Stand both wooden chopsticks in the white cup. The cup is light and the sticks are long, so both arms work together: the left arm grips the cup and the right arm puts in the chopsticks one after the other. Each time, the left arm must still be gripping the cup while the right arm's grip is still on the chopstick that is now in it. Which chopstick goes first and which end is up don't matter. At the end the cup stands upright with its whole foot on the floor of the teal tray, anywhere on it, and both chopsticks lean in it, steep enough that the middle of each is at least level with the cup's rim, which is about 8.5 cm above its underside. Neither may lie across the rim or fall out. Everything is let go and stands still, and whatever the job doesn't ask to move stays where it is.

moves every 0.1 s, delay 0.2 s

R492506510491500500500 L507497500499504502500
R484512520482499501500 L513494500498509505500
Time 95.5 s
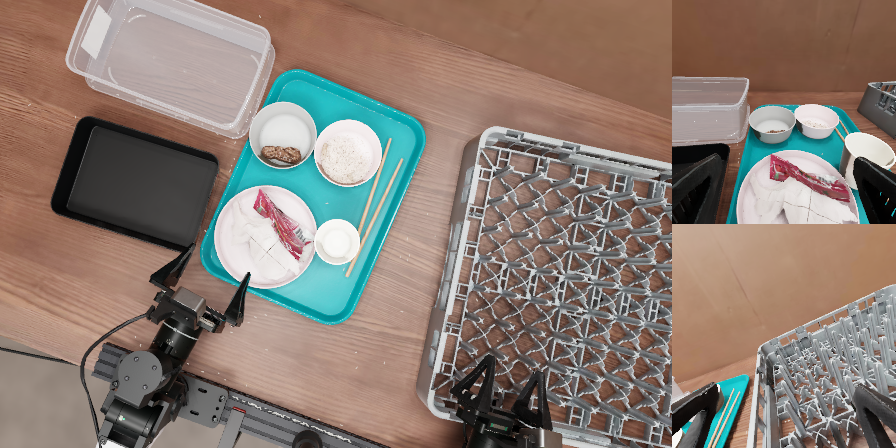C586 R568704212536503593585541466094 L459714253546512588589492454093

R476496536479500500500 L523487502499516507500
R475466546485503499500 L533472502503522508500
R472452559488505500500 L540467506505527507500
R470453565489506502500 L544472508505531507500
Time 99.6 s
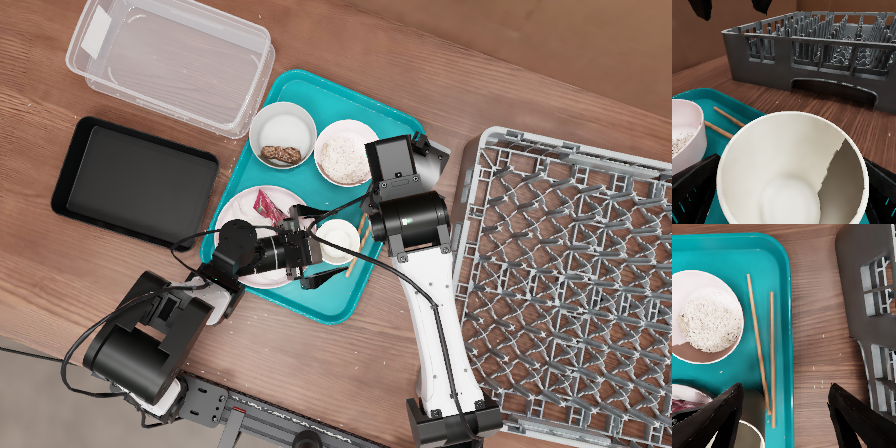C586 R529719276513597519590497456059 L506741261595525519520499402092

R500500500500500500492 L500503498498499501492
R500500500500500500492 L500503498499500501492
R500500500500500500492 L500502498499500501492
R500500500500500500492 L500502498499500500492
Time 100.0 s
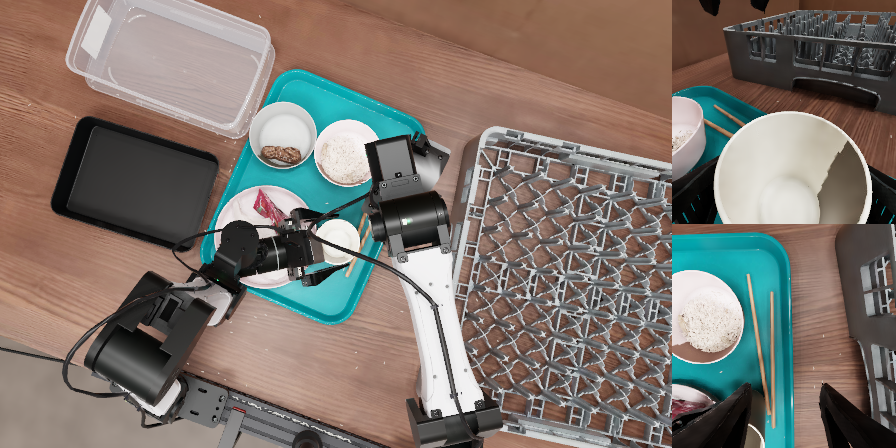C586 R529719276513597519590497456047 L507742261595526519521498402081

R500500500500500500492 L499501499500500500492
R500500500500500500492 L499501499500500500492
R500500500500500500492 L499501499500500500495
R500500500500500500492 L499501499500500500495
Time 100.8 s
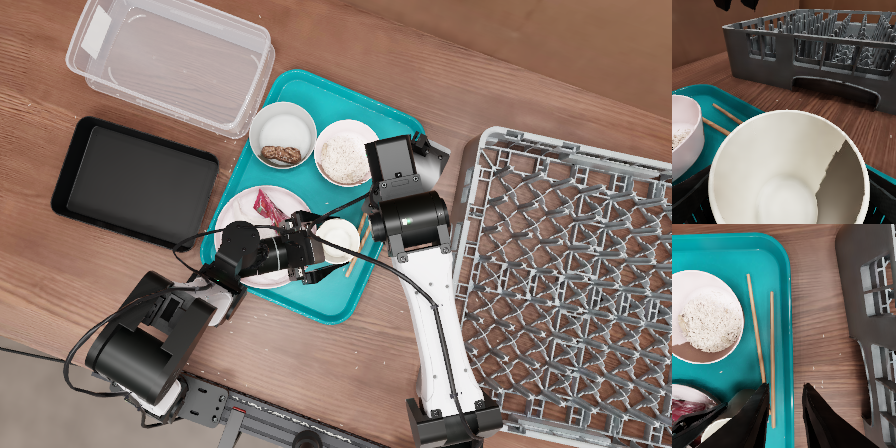C586 R529719276513597519590497456024 L507742261594527519521497402074

hold
hold
hold
hold
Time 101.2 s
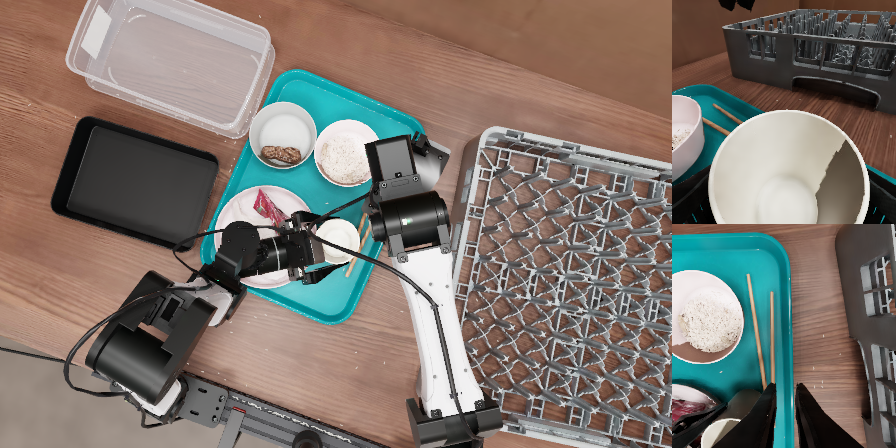C586 R529719276513597519590497456016 L507742261594526519521497402074

hold
L500486501502500499500
L501471503505500497500
R498510498498500501500 L502461504506500497500
R495521495495500501500 L503454506507500496500
R492536493492500502500 L501452506506500497500
R489548492490500503500 L501450508507500497500
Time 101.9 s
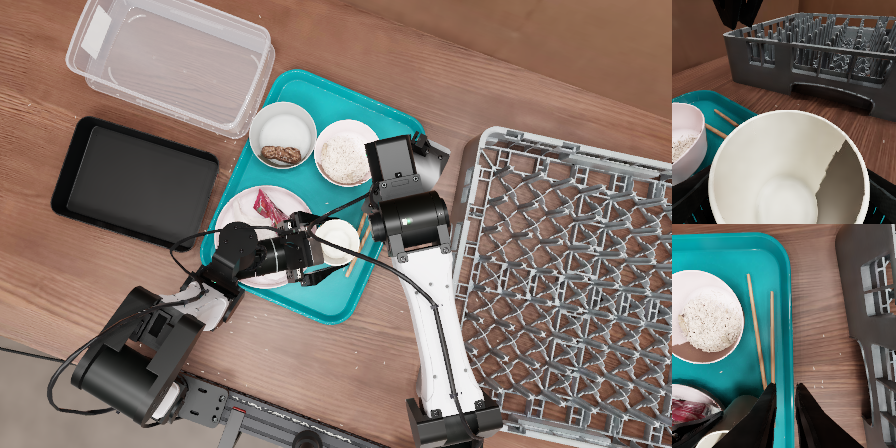C586 R528719276513597519590497456016 L507737260595526519521497402074

R488552493489500503500 L491454513508501496500
R489549493490500503500 L483459518509501496500
R492542497494500503500 L472469521508503497500
R493537497496500502500 L469473519510506497500
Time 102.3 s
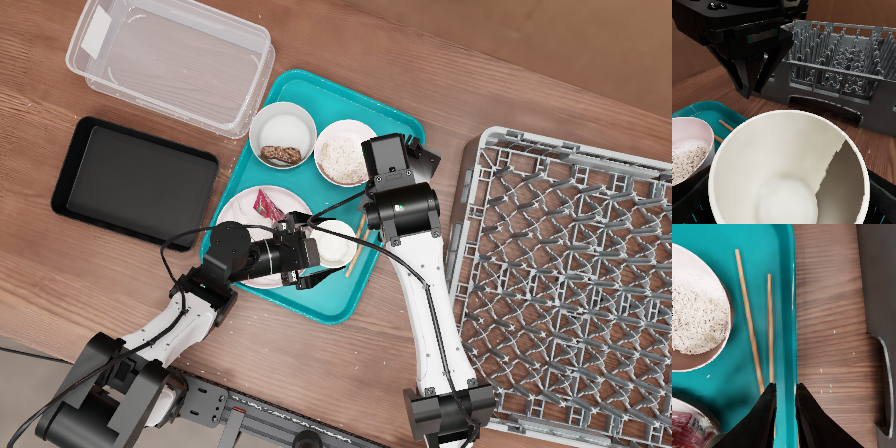C586 R527732275511599511590495456016 L504729260594528520522495403074

R495533498496500501500 L467472521514508496500
R497531498497500501500 L466469522518509495500
R497529502 L466474516513510496500
R497526503499500501500 L466482509506511497500
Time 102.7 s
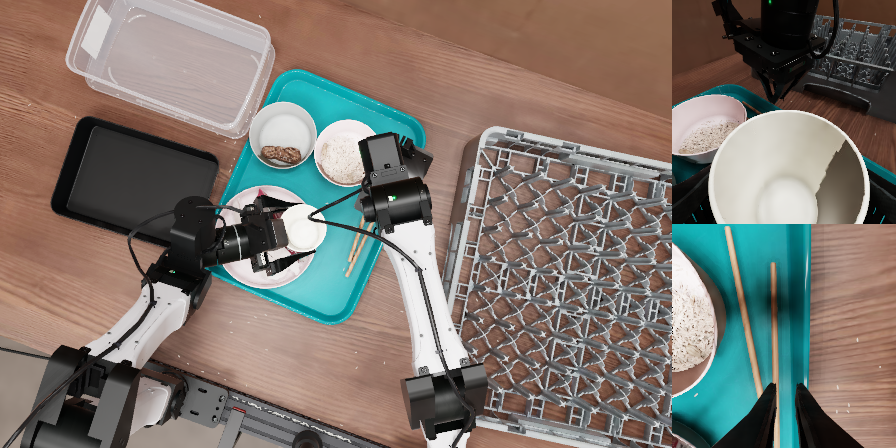C586 R526742276509599508590496456016 L491729266593531520524492403074

R497519501 L480482505508510496500
R497511499 L493478508516508494500
R498506496 L501478507515506495500
R498506496 L501481506510504496500
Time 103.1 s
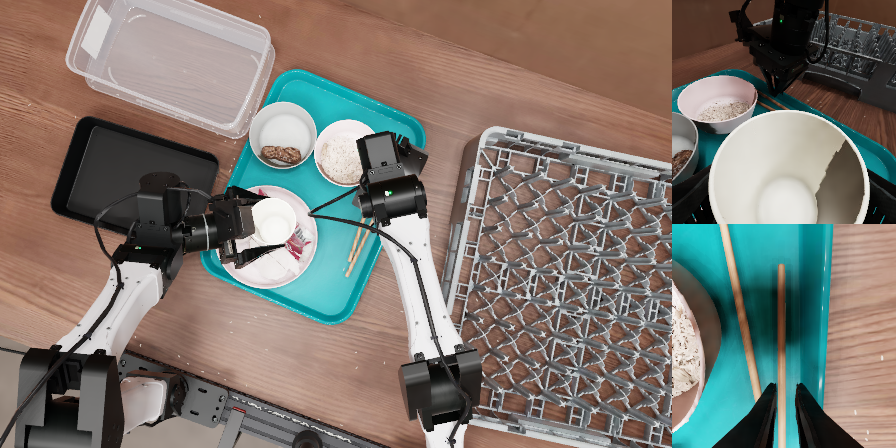C586 R525748278508599509590497456016 L481729268594532514519486403074

R498506496 L500482507508503496500
R498506496 L500483507508503496500
R498506496 L500485506506502497500
R498504497 L500490503504502498500
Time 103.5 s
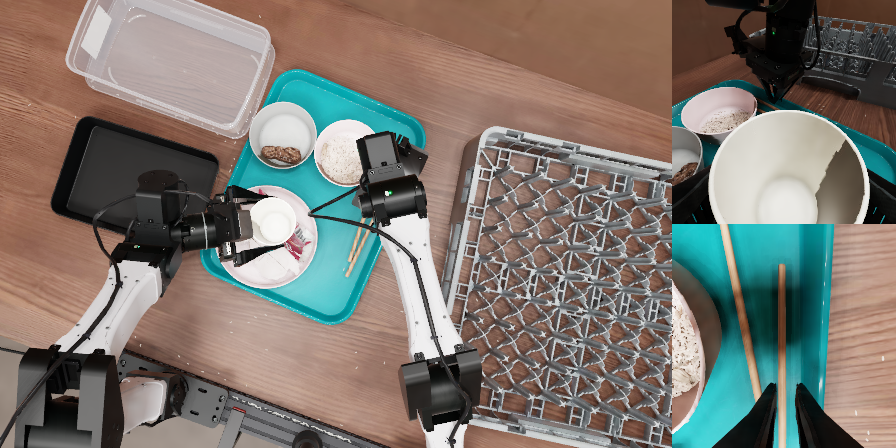C586 R525748278508599509590497456016 L481727268595530513516493402074

R499502498 L500494502
L500497501
hold
R500498501
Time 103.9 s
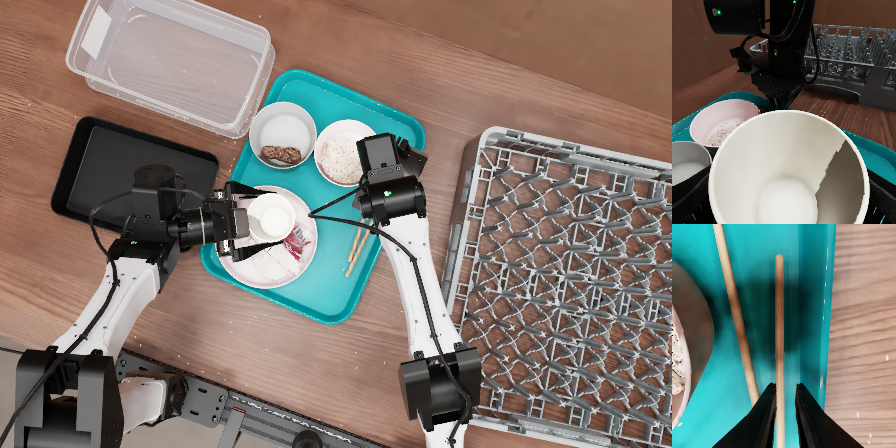C586 R525750277508599507590496457016 L481724269596527512514497401074

R500498501
R500498501
R500498501
R500498501
R500498501
R500498501
R498497501
R496497502501500501500
R497499502
R498501501
R498504501
R499508498
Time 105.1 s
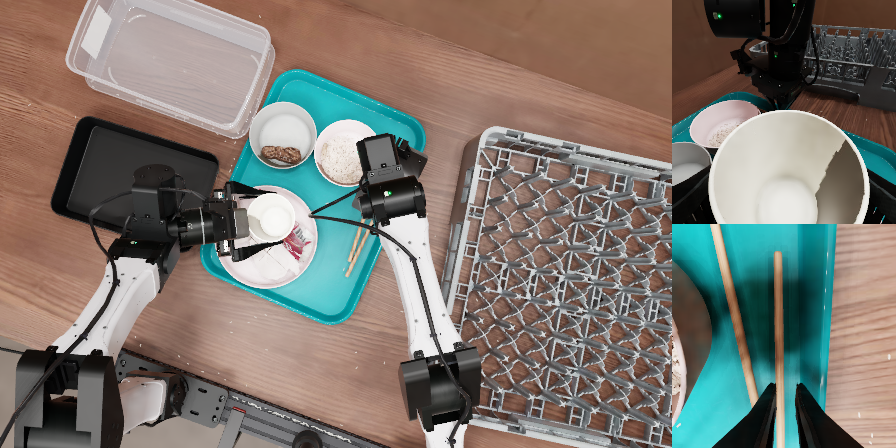C586 R525750277507599508590497456016 L481724269596527512514497401074

R499511499
R500513499
R500510499
R500510497
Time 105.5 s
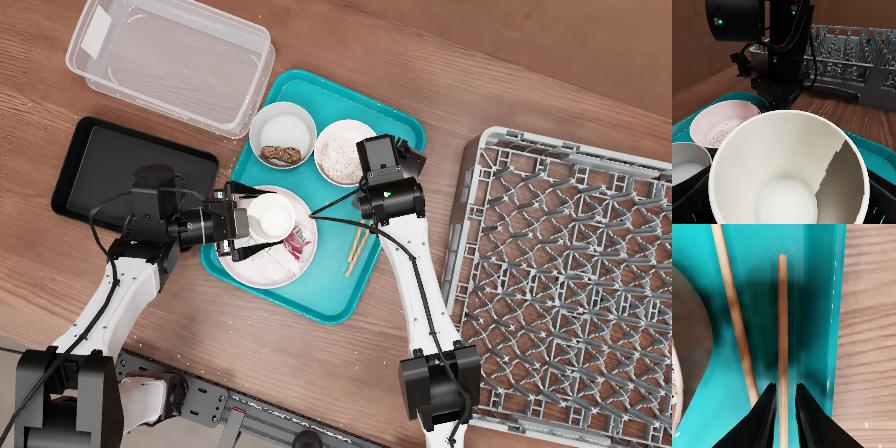C586 R524751278507599509590498456016 L481724269596527512514497401074

R500509496
R501509496
R501509496
R500509497
R500508497
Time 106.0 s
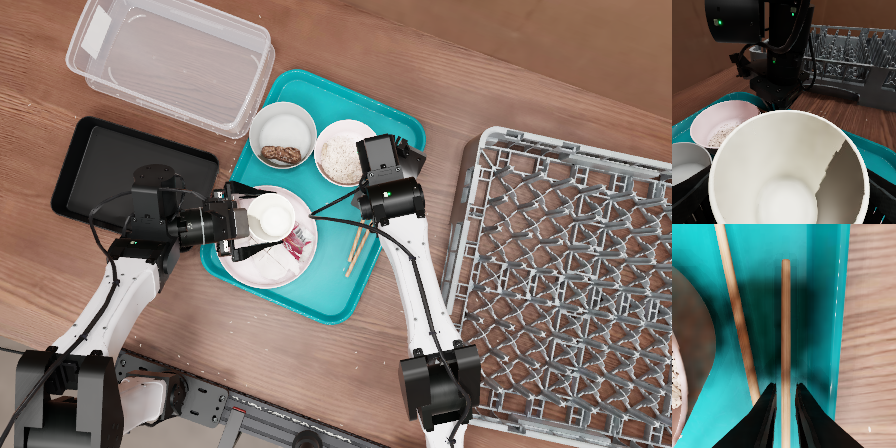C586 R524752279507599510590498456016 L481724269596527512514497401074

R500506498
R500504498
R500504498
R500504498
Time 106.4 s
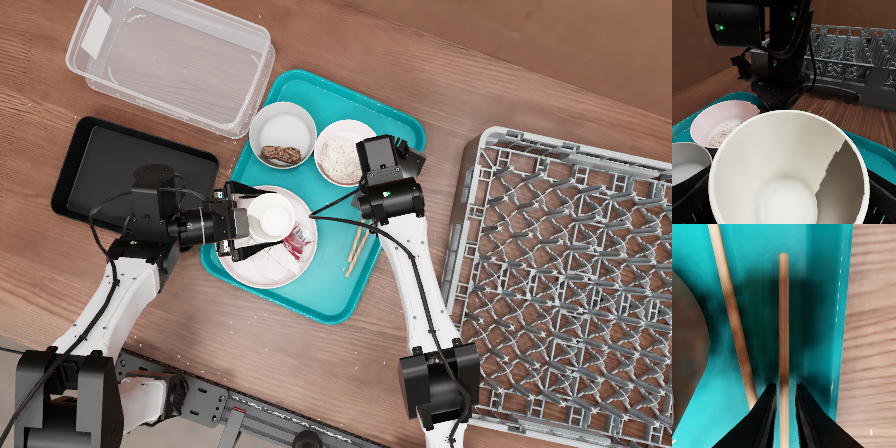C586 R524753278507599509590498456016 L481724269596527512514497401074

R500504498
R500504498
R500504498
R500504498
R500504498
R500504499
R500504498
R500504499500500500495
R500504499499500500495
R500504498499500500494
R500503499499500500495
R499503499499500500495
R499503499499500500495
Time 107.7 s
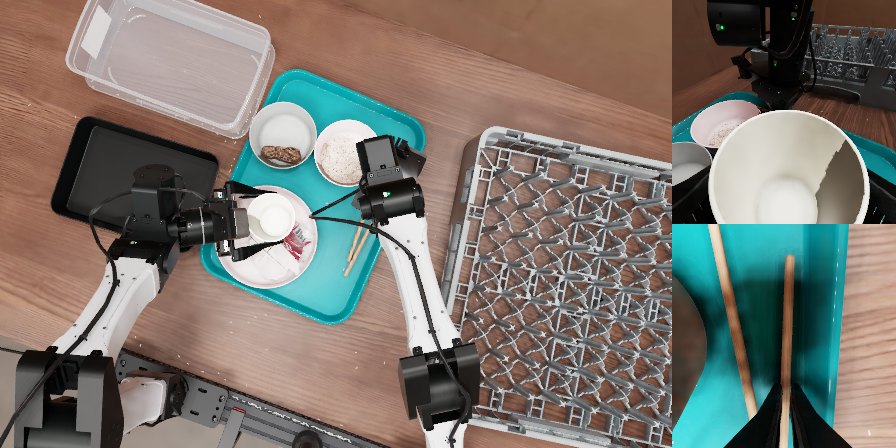C586 R525753278508599509590497456008 L481724269596527512514497401074

R499503499499500500495
R499503499499500500495
R499503499499500500495
R497486503502500501506
R495469507506500501500
R494446501511499498500
R493423493515498495500
R485401494525494497500
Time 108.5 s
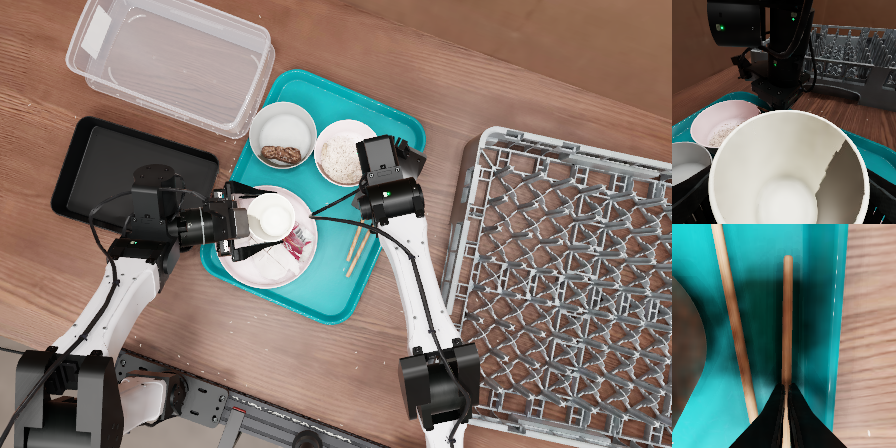C586 R525753278508599509590497456006 L481724269596527512514497401074

R480384505536490499500
R479381510541487502500
R481389505539485501500
R481399501536484500500
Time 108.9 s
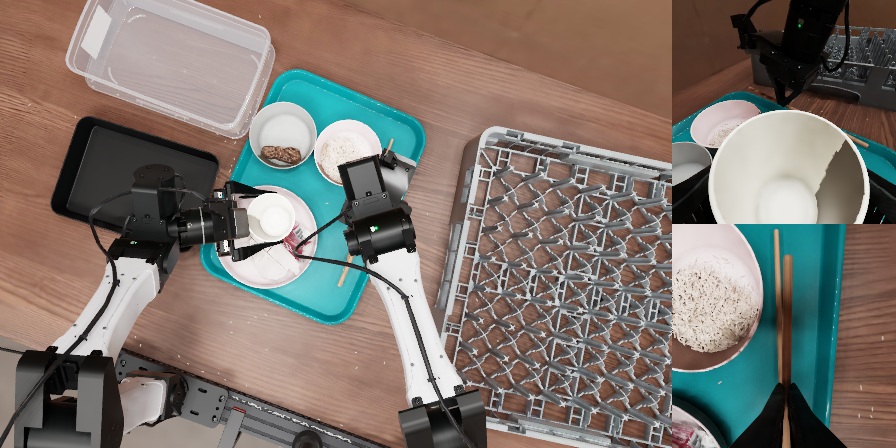C586 R518735276506595529593505463006 L481724269596527512514497401074

R481403499535483500500
R480401498535483501500
R480398496536482502500
R476397494536481502500
